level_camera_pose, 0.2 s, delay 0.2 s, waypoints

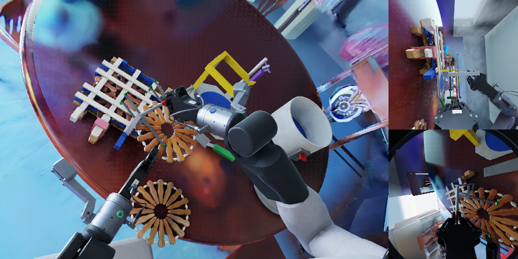R 190 516 391, -43 70 58, 49 71 -50, 8. L 194 587 281, 46 -1 89, 0 -100 -2, 6. Camera 697, 40 77 49, 89 -46 0
R548629348457570558549571450008 L548647320546499589500400498006

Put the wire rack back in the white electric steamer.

R548629348457570558549572450000 L546647323544499590500400498000
